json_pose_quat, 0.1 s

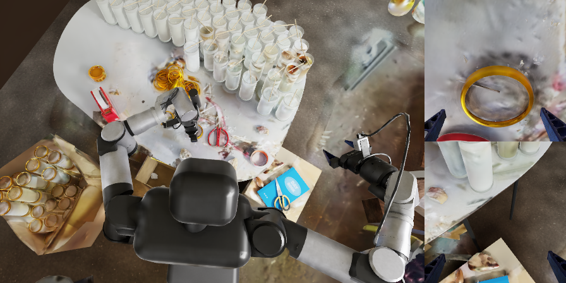R 331 -527 191, 71 37 -60, 45 -89 -2, 103. L 423 60 29, 1 -7 -100, 98 18 0, 97. Camera -7 -45 1110, 33 2 -94, 7 -100 1
{"right": {"position": [0.331, -0.527, 0.191], "rotation": [0.112, -0.870, -0.204, -0.434], "gripper": 0.103}, "left": {"position": [0.423, 0.060, 0.029], "rotation": [0.025, 0.640, 0.768, -0.022], "gripper": 0.097}}

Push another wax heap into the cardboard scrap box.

{"left": {"position": [0.389, 0.056, 0.056], "rotation": [0.021, 0.657, 0.754, -0.014], "gripper": 0.075}}
